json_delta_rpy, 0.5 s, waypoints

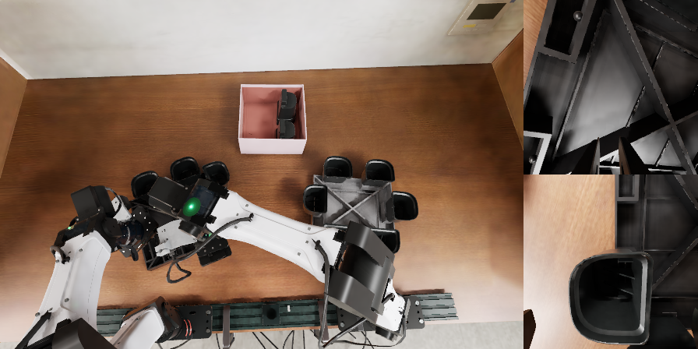R 183 152 124, -7 15 -99, 93 36 -1, 95. L 220 301 65, 26 -15 -95, 65 -70 29, 13. Camera 66 22 794, 37 -1 -93, -4 -100 -1

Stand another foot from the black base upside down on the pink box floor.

{"right": {"position": {"x": -1.1, "y": -2.2, "z": -39.0}, "rotation": {"roll": 0.3, "pitch": 0.0, "yaw": 0.0}, "grip": 1.00}, "left": {"position": {"x": -5.1, "y": -0.1, "z": -45.6}, "rotation": {"roll": -0.6, "pitch": 1.0, "yaw": -0.3}}}
